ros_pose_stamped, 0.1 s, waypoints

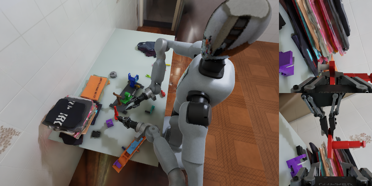R 414 135 142, 55 83 -4, 35 -19 92, 39. L 433 239 157, 97 -12 -22, 17 -33 93, 10. Camera 134 540 1041, 21 -53 -82, -93 -38 0
right_pose: {position: {x: 0.4145, y: 0.1349, z: 0.1417}, orientation: {x: 0.346, y: 0.634, z: 0.689, w: 0.062}}
right_gripper: {position: 0.0391}
left_pose: {position: {x: 0.4332, y: 0.2395, z: 0.1569}, orientation: {x: 0.658, y: 0.421, z: 0.480, w: 0.398}}
left_gripper: {position: 0.0095}

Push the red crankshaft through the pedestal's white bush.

right_pose: {position: {x: 0.4223, y: 0.1426, z: 0.1365}, orientation: {x: 0.324, y: 0.626, z: 0.706, w: 0.073}}
right_gripper: {position: 0.0394}
left_pose: {position: {x: 0.4326, y: 0.2406, z: 0.1556}, orientation: {x: 0.638, y: 0.448, z: 0.469, w: 0.416}}
left_gripper: {position: 0.0000}
